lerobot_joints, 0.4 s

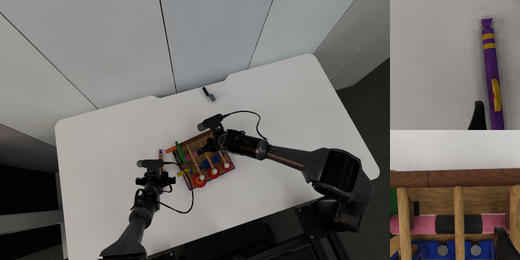R joints 36 126 -84 -14 42 45, 367 -26 123, 29 3 -96, 11 -99 0, 31. L joints -21 108 -34 -7 -5 9, 332 224 63, 46 -13 -88, -30 -95 -1, 37. Camera 197 119 916, 29 -10 -95, -33 -94 0
{"right_j1.pos": 36.2, "right_j2.pos": 126.2, "right_j3.pos": -84.4, "right_j4.pos": -13.6, "right_j5.pos": 42.3, "right_j6.pos": 45.0, "right_grip.pos": 31, "left_j1.pos": -20.8, "left_j2.pos": 108.0, "left_j3.pos": -34.2, "left_j4.pos": -6.6, "left_j5.pos": -5.2, "left_j6.pos": 9.2, "left_grip.pos": 37}

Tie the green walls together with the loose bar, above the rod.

{"right_j1.pos": 36.2, "right_j2.pos": 126.2, "right_j3.pos": -84.4, "right_j4.pos": -13.6, "right_j5.pos": 42.3, "right_j6.pos": 45.0, "right_grip.pos": 31, "left_j1.pos": -21.1, "left_j2.pos": 109.4, "left_j3.pos": -29.8, "left_j4.pos": -4.1, "left_j5.pos": -12.5, "left_j6.pos": 3.4, "left_grip.pos": 37}
